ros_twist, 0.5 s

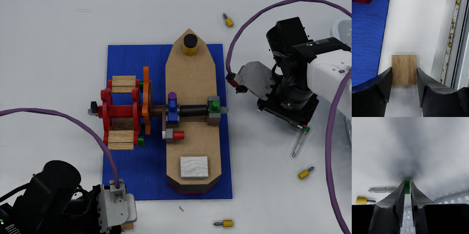R 334 -239 16, 4 -1 -100, 89 -46 4, 9. L 132 104 19, 15 -76 -63, -98 -20 1, 35. Camera 4 4 860, 37 0 -93, 2 -100 1

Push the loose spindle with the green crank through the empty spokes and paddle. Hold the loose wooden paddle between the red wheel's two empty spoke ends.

right_twist: {linear: {x: 0.001, y: 0.005, z: 0.040}, angular: {x: 0.00, y: -0.01, z: 0.01}}
right_gripper: {position: 0.000}
left_twist: {linear: {x: -0.002, y: 0.000, z: 0.028}, angular: {x: 0.01, y: 0.01, z: 0.00}}
left_gripper: {position: 0.000}
